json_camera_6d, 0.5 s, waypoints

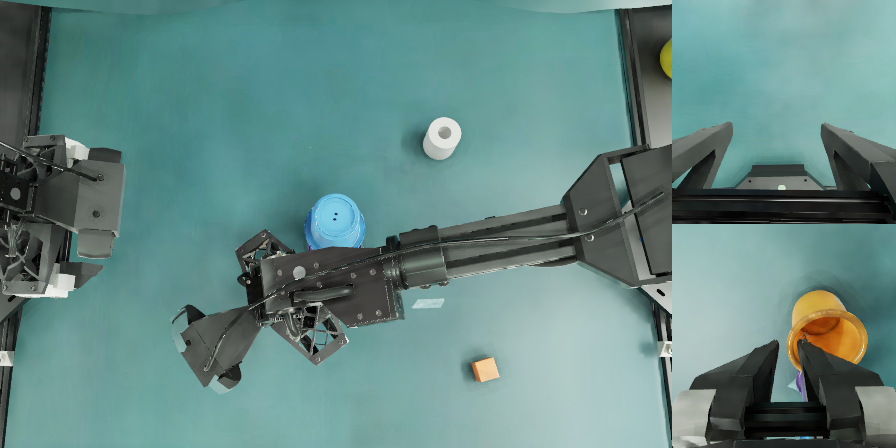R -48 94 717, 0 21 98, -59 -79 17, 13. L -254 9 633, 24 21 95, -2 98 -21, 65. Camera 790, 0 -21 -98
{"right": {"position": [-0.048, 0.094, 0.717], "rotation": [-0.807, 0.578, -0.125, -0.591, -0.789, 0.165], "gripper": 0.013}, "left": {"position": [-0.254, 0.009, 0.633], "rotation": [0.970, -0.030, -0.241, -0.022, 0.977, -0.210], "gripper": 0.065}}

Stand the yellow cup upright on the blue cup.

{"right": {"position": [-0.047, 0.083, 0.674], "rotation": [-0.807, 0.578, -0.122, -0.591, -0.789, 0.167], "gripper": 0.000}, "left": {"position": [-0.255, 0.009, 0.634], "rotation": [0.970, -0.030, -0.241, -0.022, 0.978, -0.209], "gripper": 0.066}}
